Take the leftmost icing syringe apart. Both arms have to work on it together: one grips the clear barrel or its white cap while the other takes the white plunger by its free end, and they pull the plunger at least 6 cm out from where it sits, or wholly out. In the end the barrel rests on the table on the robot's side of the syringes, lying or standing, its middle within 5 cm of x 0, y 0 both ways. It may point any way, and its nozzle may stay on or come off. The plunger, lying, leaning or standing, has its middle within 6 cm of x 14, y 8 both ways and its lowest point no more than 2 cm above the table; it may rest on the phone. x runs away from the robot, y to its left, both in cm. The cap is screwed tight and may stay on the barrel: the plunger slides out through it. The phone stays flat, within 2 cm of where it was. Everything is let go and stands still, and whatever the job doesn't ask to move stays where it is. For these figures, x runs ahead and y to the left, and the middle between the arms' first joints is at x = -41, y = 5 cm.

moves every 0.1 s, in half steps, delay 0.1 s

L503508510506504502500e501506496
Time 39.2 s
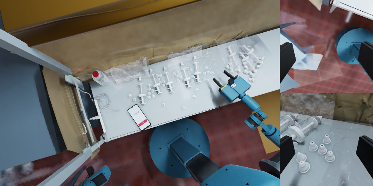C585 R619773304445538574581500559073e708753188 L453729178499600501581500558072e429709135

R498498496 L513522531520516507500e503516482
R498498496 L528534551534528514500e505528469
L537534555539534518500e506532463
L541524546536534515500e506530463
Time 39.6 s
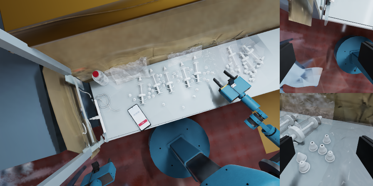C585 R619773304445538574581500559073e708753188 L457733187494597522589496545072e430712132

L530512526523524509500e504520473
L513506506507508505500e502506490
hold
hold
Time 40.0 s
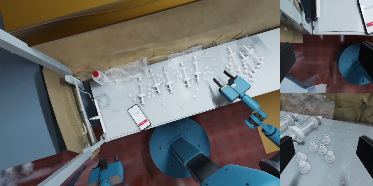C585 R619773304445538574581500559073e708753188 L462736192492593536595496532072e431716127

hold
hold
L507506517501500498500e503502507
L527526563505502496500e515512530
L552554614507502497500e532522562
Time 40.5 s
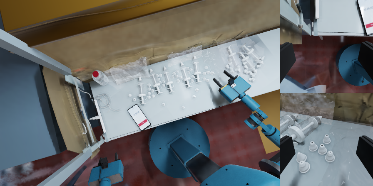C585 R619773304445538574581500559073e708753188 L463736193492593536595496531072e431716127

L578582650508504499500e548528585
L605600671510510502500e565532599
L620608667514514508500e576532600
L631604651516518511500e584530593
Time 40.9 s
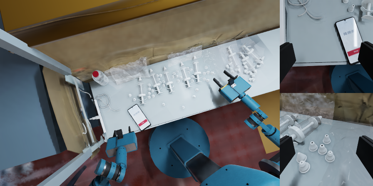C585 R619773304445538574581500559073e708753188 L478752225494590544596493528072e441722144

L629592622515520513500e582524582
L610568590514518512500e568518563
L570538549510512507500e544510535
L529514518503506502500e516504511
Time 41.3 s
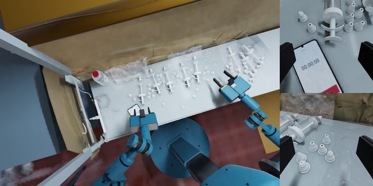C585 R619773304445538574581500559073e708753188 L505771253493582556599499513072e457727161

L505504503
hold
hold
hold
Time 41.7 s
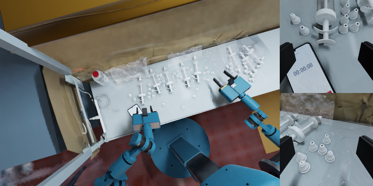C585 R619773304445538574581500559073e708753189 L507772254493582557599500512072e459728162

R493500500497502500500 L499508502
R486500500493504500500 L499516504
R477500498490504500500e497512532 L498520506500500500495
R472498498490504503500e497514539 L497524508500500500495e492492501
R471498497492504501500 L497524508500500500492e490488503
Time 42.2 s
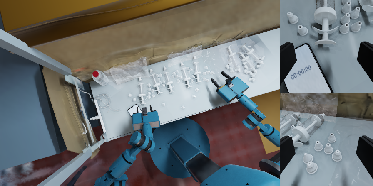C585 R616773303447542573582505557073e706755191 L507776256494582557599499512070e459728162

R474498499488506499500 L493522510500500503493
R470496498487506501500 L497524508500502500491
R470496498489506502500 L497524508500502500493
R471498497486508502500e464518531 L496524509499500502493e497490508
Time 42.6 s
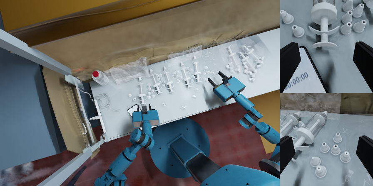C585 R611773303451549572585509552073e699759197 L507780258494581558599499511060e459727162

R472500498484508501500e463518535 L498524510500500500494e496488509
R473498500487506501500 L495522511
R472498498486508502500 L498522510
R471496497483508503500 L499518509
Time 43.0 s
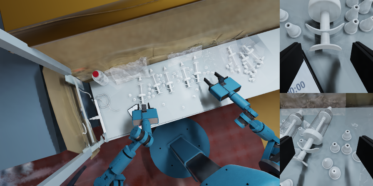C585 R606774302454555569587514546073e691762202 L506785260494581558599500511054e459727163

R471496497483508503500 L499516509
R470496498484508501500 L500510507e496486512
R469498495484508501500e450508543 L499508504e494482513
R469496495483510503500e456506549 L498502503499500502477
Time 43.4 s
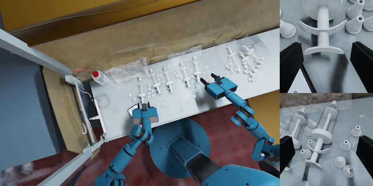C585 R599773301458564564590522537072e676765207 L507789261494582558599500511054e459726164

R471498497482508502500 L498500499500500500477
R470496498483508503500 L499500502500500500487
R471496497484510501500 L500500500500500500492
R472498495483510500500e460498550 L500500500500500500492
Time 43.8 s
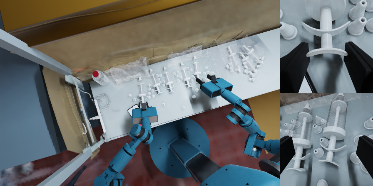C585 R594773300462572558592527528072e665765215 L506789262494582557599500511039e459725165

R470498494483508503500e471498558 L500500500500500500492e494486508
R470486498484508501500 L500490500e490480510
R465478495483510503500 L497480500
R449466489482512505500e430482551 L504470498
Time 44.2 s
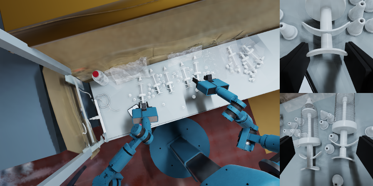C585 R588772299465579550594531517072e654764224 L506788262494582557599500511039e458723166

R441460483481514506500e426476560 L506464495500502500490
R439454486484516506500 L515460489500510500490
R441458483483516507500 L521462481500516500490
R442460481483516507500e433466536 L527466472500520500490
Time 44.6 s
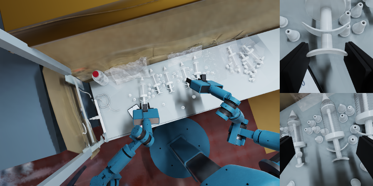C585 R576765295467584542593536501072e638759233 L509780259497582557600500506039e456720166

R448464480482516505500e445466544 L531468470500522500490
R454466485485514504500 L531470470500524500490
R457468485487512505500 L530472472500524500490
R461472482488510504500e463470528 L526474474501522498490
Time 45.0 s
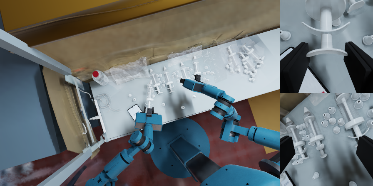C585 R566758291468588535591539485072e625752238 L515774253506582557599500488039e451716165

R465474483489508502500e476474537 L523478477501522498490
R475480490493506500500 L517484480500518500490
R479484492492504501500 L513486485500514500490
R489492495e493490520 L509494491498508499490
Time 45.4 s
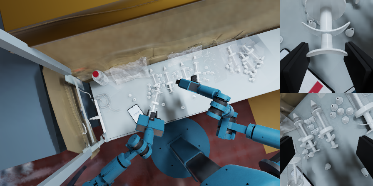C585 R560754288469590530590538477072e619747243 L519769249515581556597500474039e448714163

R497496500e503498517
hold
hold
hold
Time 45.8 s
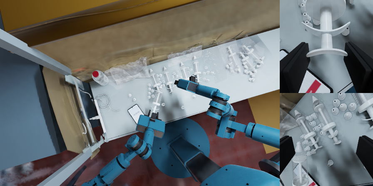C585 R558752287468591528589538476072e618745244 L521768248517582555596499471039e447713163

hold
hold
R491498499e499498504
R472492495500496503500e497492518
R446486489501492506500e496484534
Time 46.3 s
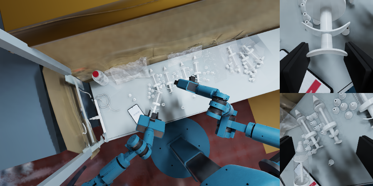C585 R557752287468591527589538476072e617745245 L521768248517582555596500470039e447713163

R431484481501490506500e494476547
R424486473498490506500e494470557
R427494468495490504500e494462564
R436506465491492499500e493456569
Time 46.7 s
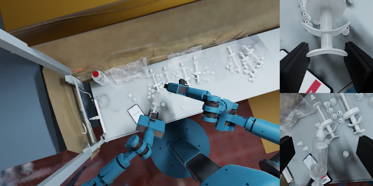C585 R541749281462589523589543482073e616739256 L521768248517582555596500470039e447713163

R449516464489496495500e494452567
R465522470487502494500e496452561
R481526479487506491500e498454555
R492526487488508489500e498460545
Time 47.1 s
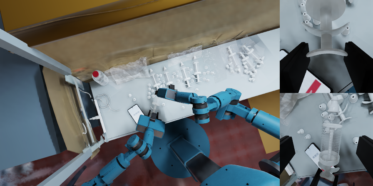C585 R531753272465593513590538479072e616730269 L521768248517582555596500470039e447713163

R499520492490508490500e499468533
R500512497493506495500e500482517
R499504502e501494508
hold
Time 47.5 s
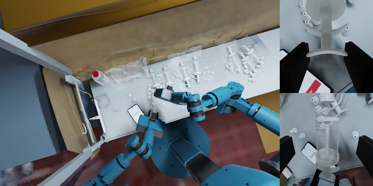C585 R530757271470595509591531472072e615724275 L521768248517582555596500470039e447713163

hold
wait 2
R498512499
R496522499
R494526501500500500495
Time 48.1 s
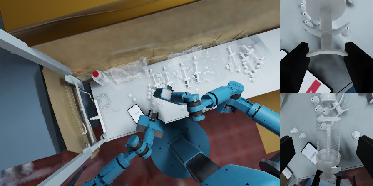C585 R530758271470595509591532472073e616724275 L521768248517582555596500470039e447713163

R494528501500500500495
R494528501501500498493
R494528501501500498494
R494526501500500500490e507500507
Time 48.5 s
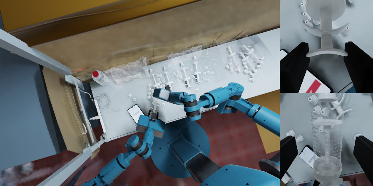C585 R528763271470595509591532472065e616726274 L521768248517582555596500470039e447712163

R493526503500500500492e509498509 Le497488505
R495522507500500500491 Le497486505
R496518502500500500494
R500510500500500500477
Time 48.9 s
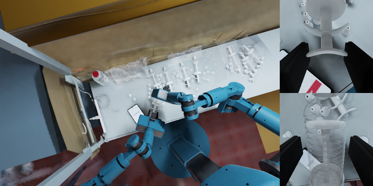C585 R527768271469595509591532472053e617727274 L521768248517582555596500471039e447711163

R500502500500500500479
R500500500500500500490
R500500500500500500493
R500500500500500500493
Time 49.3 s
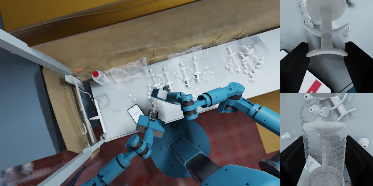C585 R527769272470595509591532472039e618727274 L521768248517582555596500471039e447711163

R500500500500498500493
R502500504 L498500496
R503500510 L497500490
R505500518 L495500482
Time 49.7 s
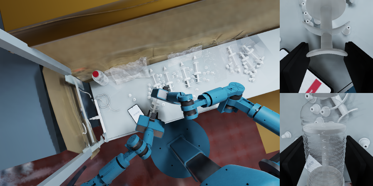C585 R526769272469595509591532473039e618727275 L520768247517582555596499471039e446711163

R507500525 L493500475
R508500527 L491500474
R509500529 L491500474
R509500526 L491500474
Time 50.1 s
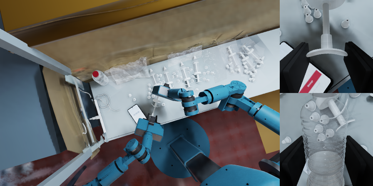C585 R528770276469595509591532473039e620727277 L519768242517582555596500470039e444711160

R509500526 L491500474
R508500527 L491500474
R509500529 L492502473
R509500526 L491502474
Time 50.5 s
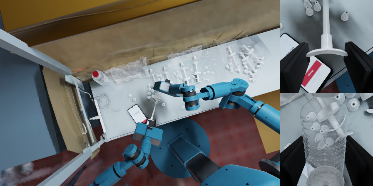C585 R530770282469595509591532473039e622726279 L517768237517582555595500470039e441712155

R508500527 L491502474
R515500510 L489502488500494500490e502520484
R522502496500502500490 L486502500500490500490e509524491
R521504488500502497490 L488506506500486500490
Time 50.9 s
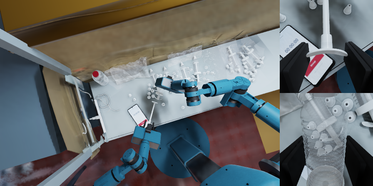C585 R532770286470595509591532473039e624726281 L514768233515582555596500473039e440714152

R521506483 L490506510500484500490
R518506481498504499490 L495506511500484500490
R518508481498504499490 L496508512500484500490
R517508480498504496490 L499508512500484500490
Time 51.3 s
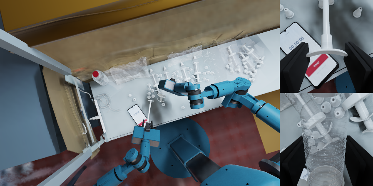C585 R537771283471595509591530470039e627729281 L512770235508582557599500485039e443717153

R515508479498504496490 L498510513500484500490
R512508476498504496490 L500510514500484500490e528524512
R512510476498506496490 L500510514500482500490e530524513
R512510476498506496490 L502510514500482500490
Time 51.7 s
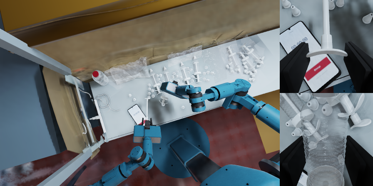C585 R541773279475596509590527466039e627731279 L511772238501582558600500498039e448721156

R513510478498506496490 L502510514500484500490
R511510478498506496490 L502510514501486498490
R512510476499506494490 L501512513500486500490
R512510476499506494490 L500512514500486500490
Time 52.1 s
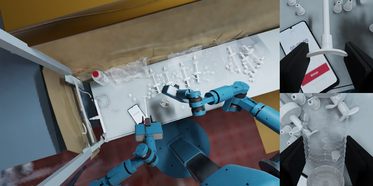C585 R543775275479597509589523461039e627733276 L511774241494582557599500511039e453724160

R509512477498506496490 L503512517500486500490
R509512477498506496490 L502512514500492500490e508486523
R509512477498504496490e498500499 L502512514e497480518
R509514477498504496490e500498503 L496512517
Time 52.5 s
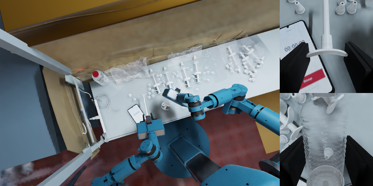C585 R545777271482598509588520456039e626734274 L512776244490582557598499519039e457724163

R511514481498506496490 L500514514
R509514480498504496490 L500514514
R508516479498504496490 L500516514e500486514
R509516480 L501516513e498482516
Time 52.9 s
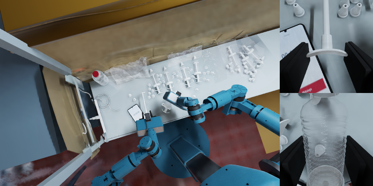C585 R547780265485599508587516453039e626735272 L511780248489582557598500519039e457723165

R509516480498502499490 L498514516
R508518481500502497490e504502501 L500518514
R508520481e505500503 L499518512
R506520485 L499518512
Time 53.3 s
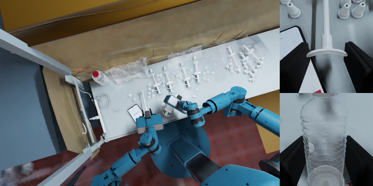C585 R549784260488599507586514451039e626737270 L511783251489582557598500519039e457721167

R508522486 L499520512e502488514
R506520487 L499518509e500484514
R504516491 L496514509
R502512497 L498510506
